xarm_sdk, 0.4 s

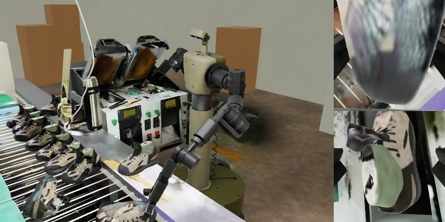R 44 -855 257, 50 -42 -75, -86 -17 -48, 77. L 584 636 19, 39 -14 -91, -43 -90 -4, 73. Camera 863 1675 897, -32 -88 -34, -94 34 0
right.set_servo_cartesian([43.6, -854.5, 256.8, -147.8, -26.8, -94.4])
right.set_gripper_position(848)
left.set_servo_cartesian([584.1, 635.9, 19.4, -177.3, -24.5, -26.3])
left.set_gripper_position(800)

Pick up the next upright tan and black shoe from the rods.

right.set_servo_cartesian([43.5, -854.8, 256.8, -147.7, -26.9, -94.4])
right.set_gripper_position(850)
left.set_servo_cartesian([577.4, 633.7, 19.4, -177.4, -24.8, -26.3])
left.set_gripper_position(362)
